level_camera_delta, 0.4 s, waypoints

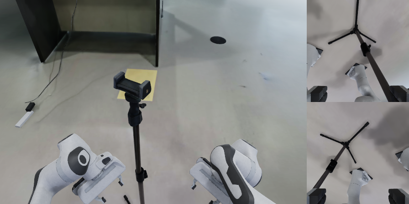R 200 890 384, -56 75 -35, 72 23 -65, 78. L -167 856 384, 55 75 -36, 72 -22 65, 78. Camera 1276, 0 69 73, 100 0 0

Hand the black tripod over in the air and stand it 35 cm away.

R475471502471533525500 L525465503470471475500
